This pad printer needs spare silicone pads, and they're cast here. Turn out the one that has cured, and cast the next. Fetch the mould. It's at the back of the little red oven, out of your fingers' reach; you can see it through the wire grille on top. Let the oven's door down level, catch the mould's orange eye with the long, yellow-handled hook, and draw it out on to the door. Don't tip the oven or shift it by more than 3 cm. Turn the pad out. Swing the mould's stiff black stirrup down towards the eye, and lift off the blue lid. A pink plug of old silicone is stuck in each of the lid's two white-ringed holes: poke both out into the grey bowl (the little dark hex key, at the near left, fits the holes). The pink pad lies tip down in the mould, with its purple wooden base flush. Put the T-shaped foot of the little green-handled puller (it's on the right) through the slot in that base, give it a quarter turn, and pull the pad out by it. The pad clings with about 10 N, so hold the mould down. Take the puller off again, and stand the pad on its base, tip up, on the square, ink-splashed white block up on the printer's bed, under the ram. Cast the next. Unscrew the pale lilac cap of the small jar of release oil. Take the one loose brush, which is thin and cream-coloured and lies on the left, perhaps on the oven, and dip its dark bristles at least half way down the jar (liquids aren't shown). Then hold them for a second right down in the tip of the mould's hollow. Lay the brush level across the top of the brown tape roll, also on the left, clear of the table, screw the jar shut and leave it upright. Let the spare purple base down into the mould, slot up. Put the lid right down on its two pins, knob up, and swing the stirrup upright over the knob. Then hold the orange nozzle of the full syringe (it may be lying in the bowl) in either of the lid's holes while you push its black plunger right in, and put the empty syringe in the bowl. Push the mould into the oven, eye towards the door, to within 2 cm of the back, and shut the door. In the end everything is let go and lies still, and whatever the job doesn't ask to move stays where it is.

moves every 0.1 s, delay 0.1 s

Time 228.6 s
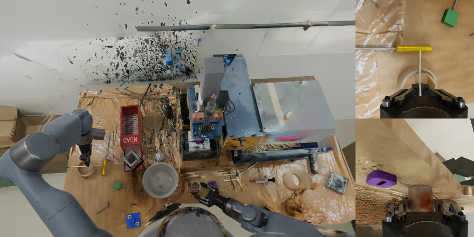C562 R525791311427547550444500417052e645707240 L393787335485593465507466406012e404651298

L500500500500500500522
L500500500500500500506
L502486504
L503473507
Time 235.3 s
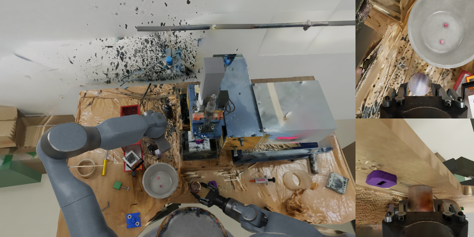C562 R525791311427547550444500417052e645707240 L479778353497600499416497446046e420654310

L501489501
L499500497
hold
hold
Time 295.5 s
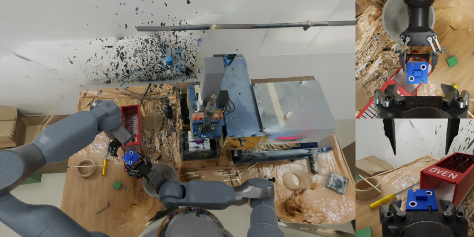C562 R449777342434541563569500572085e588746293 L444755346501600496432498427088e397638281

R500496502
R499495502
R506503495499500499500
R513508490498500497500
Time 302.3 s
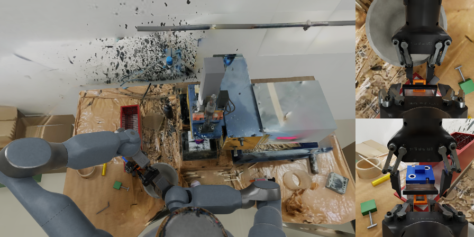C562 R458785334438551560569500572028e594745291 L455783335497600500432498426069e403647295

L499501499499500500460
L500501499500500500460
L500501499500500500460
L495493503498500498490
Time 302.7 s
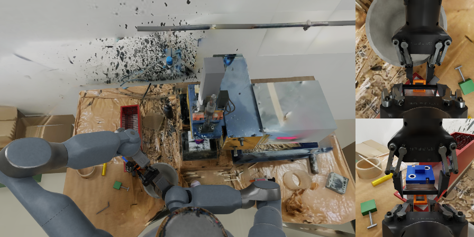C562 R458785334438551560569499572028e594745291 L455783335497600500432498426069e403647294

L490485507496500496490
L487483512496499495490
R502501501 L486485515496499495490
R502501501 L483487517497499496490
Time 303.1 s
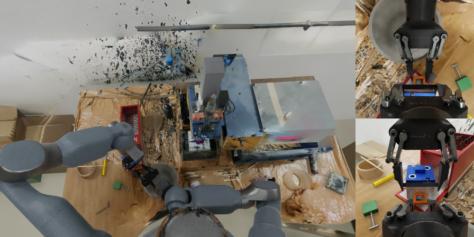C562 R457785334438551559569500572028e594745291 L453778337505600492432498427069e400647291

R502501501 L481489519497499496490
R502501501 L481493518497498496490
L482496516498498498490
L484497514499498499490
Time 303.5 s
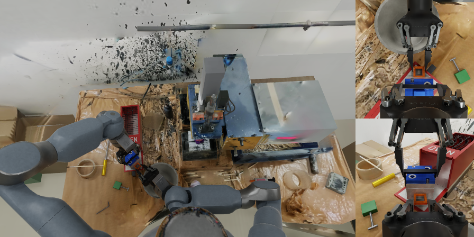C562 R457785334438551560569500572028e594745291 L448776342512598486432498427069e398648290

L488499510
L489500508
L490500507
L489500508
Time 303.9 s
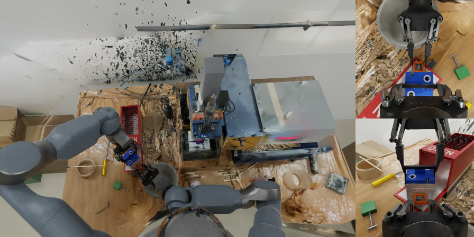C562 R458785335438551560569500572028e594745291 L447775344513598485432498427069e398649291

L489500508
L490500506
R501501498 L491500506
R501501498 L492500505
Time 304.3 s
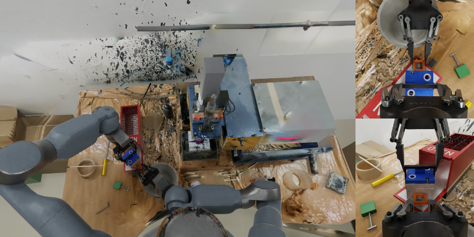C562 R458784335438551560569500572028e594745291 L446775344513598485432498427069e398649291

R501501498 L494500503
R501501498 L495500502
R500501498 L496500501
R500501498 L496500501
R500501498 L496500501
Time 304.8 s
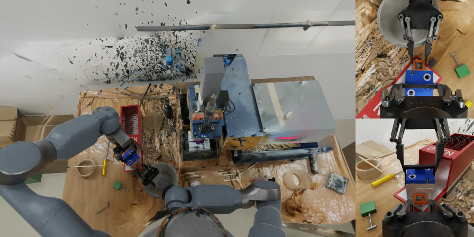C562 R458784335438551560569500572028e594745291 L446775344512598486432498427069e398649291

R500501498 L496500501
R500501498 L496500501
R500501498 L496500501
L497500501
L497500501
L497500501
L497500501
L497500501
R500501499500500500528 L497500501
R501501499500500500528 L497500501
R500501499500500500524 L498500501
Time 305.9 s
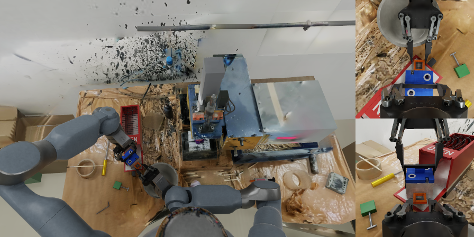C562 R458785334439551560569499572047e594745291 L445775345511598487433498426069e398649290

R499499500500500500508
R501494497500499501500
R503490495501498502500
R501483497503496504500
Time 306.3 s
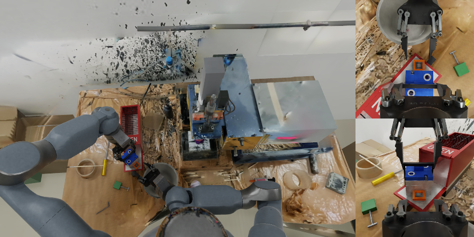C562 R459784333438551560569499572055e596743291 L445775345511598487433498426069e398649290

R498478500504494506500
R496473503505493507500
R494471505507492508500
R495481503504495505500
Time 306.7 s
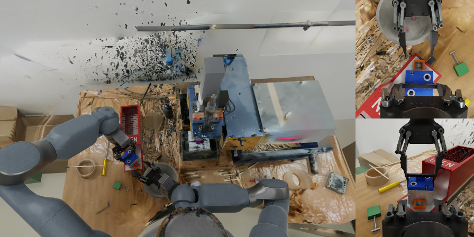C562 R458774334428540556561500579055e601740292 L445775345511598487433498426069e398649290

R499494502
R498497500
R498497500
R499497500
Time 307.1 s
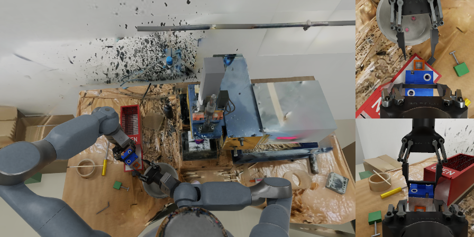C562 R458773334427540556560500580055e602738293 L445775345512598487433498426069e398649290

R499497501
R499497501
R498497501
R498497501
R499497501
R499497501
R498497501
R498497501
R499497501
R499497501
R498497501
R498497501
R498497501
R499497501
R499497501
R499497501
R499497501
R499498501
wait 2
L500500500500508499490
L501500500500516499490
